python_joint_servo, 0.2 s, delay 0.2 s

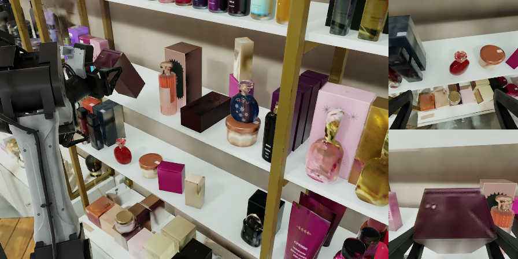R joints 57 113 59 65 48 -9, 378 98 150, 98 14 13, 14 -99 0, 70. L joints 18 120 21 66 24 15, 364 301 -120, 85 -14 -51, -16 -99 0, 98. Camera -127 -621 487, 65 54 -53, 64 -77 -1
right.servo_j([0.990, 1.968, 1.032, 1.135, 0.841, -0.149])
right.gripper.move(0.070)
left.servo_j([0.320, 2.100, 0.366, 1.143, 0.412, 0.256])
left.gripper.move(0.098)

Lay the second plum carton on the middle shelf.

right.servo_j([0.898, 2.166, 1.295, 1.240, 0.794, -0.212])
right.gripper.move(0.067)
